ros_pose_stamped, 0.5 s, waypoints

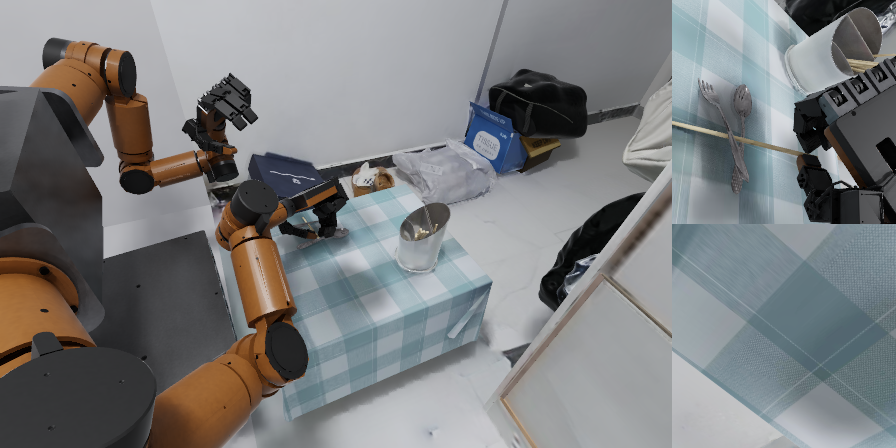R 482 -25 78, 12 -41 -90, -99 -2 -12, 9, tips -95 -83 139, -82 -93 138, -53 -102 134, -37 -90 43, -19 -109 35. L 340 167 305, 29 -82 -50, 59 -26 77, 84, tips -95 67 155, -127 154 153, -103 174 151, -37 90 43, -19 109 35. Camera 223 -673 794, 30 65 -70, 91 -42 0
right_pose: {position: {x: 0.4824, y: -0.0246, z: 0.0780}, orientation: {x: 0.688, y: -0.691, z: 0.194, w: 0.106}}
right_gripper: {position: 0.0093}
right_thumb: {thumb_x: -0.0951, thumb_y: -0.0830, thumb_z: 0.1394}
right_index: {index_x: -0.0817, index_y: -0.0932, index_z: 0.1376}
right_middle: {middle_x: -0.0529, middle_y: -0.1024, middle_z: 0.1344}
right_ring: {ring_x: -0.0370, ring_y: -0.0901, ring_z: 0.0426}
right_little: {little_x: -0.0188, little_y: -0.1088, little_z: 0.0347}
left_pose: {position: {x: 0.3403, y: 0.1673, z: 0.3055}, orientation: {x: 0.793, y: 0.348, z: -0.037, w: 0.498}}
left_gripper: {position: 0.0843}
left_thumb: {thumb_x: -0.0955, thumb_y: 0.0669, thumb_z: 0.1550}
left_index: {index_x: -0.1269, index_y: 0.1538, index_z: 0.1525}
left_middle: {middle_x: -0.1030, middle_y: 0.1743, middle_z: 0.1507}
left_ring: {ring_x: -0.0366, ring_y: 0.0904, ring_z: 0.0429}
left_little: {little_x: -0.0188, little_y: 0.1094, little_z: 0.0347}

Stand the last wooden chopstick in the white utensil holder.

right_pose: {position: {x: 0.4803, y: -0.0298, z: 0.0773}, orientation: {x: 0.689, y: -0.690, z: 0.191, w: 0.112}}
right_gripper: {position: 0.0082}
right_thumb: {thumb_x: -0.0954, thumb_y: -0.0832, thumb_z: 0.1391}
right_index: {index_x: -0.0820, index_y: -0.0936, index_z: 0.1378}
right_middle: {middle_x: -0.0530, middle_y: -0.1025, middle_z: 0.1345}
right_ring: {ring_x: -0.0371, ring_y: -0.0902, ring_z: 0.0423}
right_little: {little_x: -0.0191, little_y: -0.1092, little_z: 0.0347}
left_pose: {position: {x: 0.3402, y: 0.1672, z: 0.3055}, orientation: {x: 0.793, y: 0.347, z: -0.036, w: 0.499}}
left_gripper: {position: 0.0839}
left_thumb: {thumb_x: -0.0947, thumb_y: 0.0678, thumb_z: 0.1542}
left_index: {index_x: -0.1272, index_y: 0.1542, index_z: 0.1524}
left_middle: {middle_x: -0.1036, middle_y: 0.1750, middle_z: 0.1505}
left_ring: {ring_x: -0.0366, ring_y: 0.0904, ring_z: 0.0430}
left_little: {little_x: -0.0188, little_y: 0.1094, little_z: 0.0348}
